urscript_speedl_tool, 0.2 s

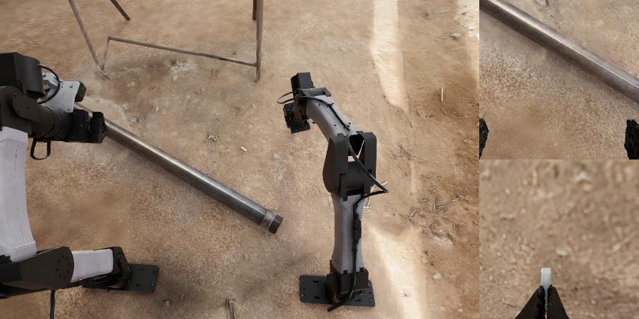R 193 775 611, -5 93 37, 24 37 -90, 5. L -358 510 380, 0 87 50, 100 1 -2, 94. Camera 822, 1 86 51, 100 -1 0

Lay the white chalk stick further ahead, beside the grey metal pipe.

speedl(in_tool([0.003, 0.004, 0.018, 0.00, 0.00, 0.00]), a=5) # right
rq_move(255) # right
speedl(in_tool([0.000, 0.000, 0.000, 0.00, 0.00, 0.00]), a=5) # left
rq_move(0) # left
